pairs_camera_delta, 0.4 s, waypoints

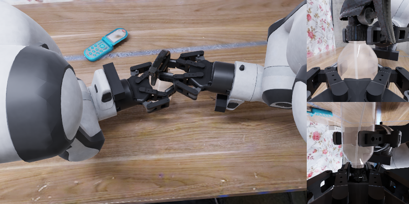R 31 -77 768, -98 -16 11, -19 83 -53, 30. L 42 -56 823, 93 -30 19, 36 79 -50, 45. Camera 789, 0 -53 -85

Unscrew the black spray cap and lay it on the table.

R: position x=+0 y=-3 z=+2 rotation rx=+0.0 ry=-9.9 rz=-15.1 grip=-30 | L: position x=+0 y=+1 z=+0 rotation rx=-0.4 ry=+2.4 rz=+3.5 grip=-40
